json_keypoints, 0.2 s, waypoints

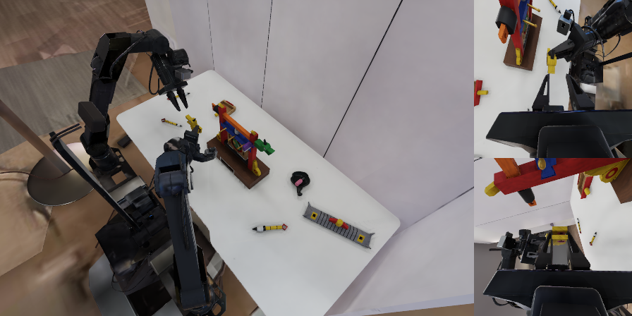R 324 112 172, 79 60 -10, -20 10 -98, 24. L 323 189 237, -11 -74 -66, -93 -16 33, 33. Camera 30 -471 900, 37 43 -82, 76 -65 0
{"right": {"points": [229.3, 39.2, 184.0, 328.6, 109.4, 193.7, 319.9, 113.8, 150.8]}, "left": {"points": [335.3, 278.6, 316.1, 297.8, 184.9, 245.9, 347.4, 193.6, 228.1]}}

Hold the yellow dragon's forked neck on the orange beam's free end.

{"right": {"points": [240.8, 15.3, 227.1, 346.7, 72.6, 226.9, 343.1, 75.9, 207.6]}, "left": {"points": [354.3, 278.2, 310.5, 318.6, 174.9, 253.9, 371.1, 178.7, 240.1]}}
